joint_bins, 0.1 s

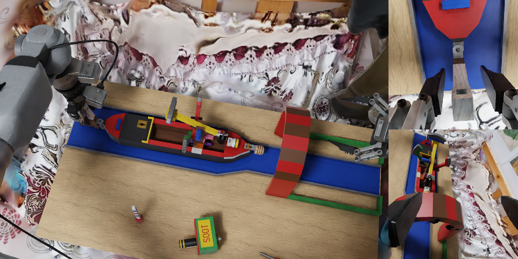R joints 36 4 -62 105 52 -5 -51, 493 -213 471, 46 73 -50, 87 -25 43, 85. L joints -31 -52 83 -49 -21 -2 76, 613 347 207, -1 -6 -100, -99 17 0, 40. Camera 106 59 1290, 40 1 -92, 3 -100 0

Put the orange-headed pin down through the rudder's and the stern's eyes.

128 128 128 128 128 128 128 218 125 128 128 128 128 127 131 102
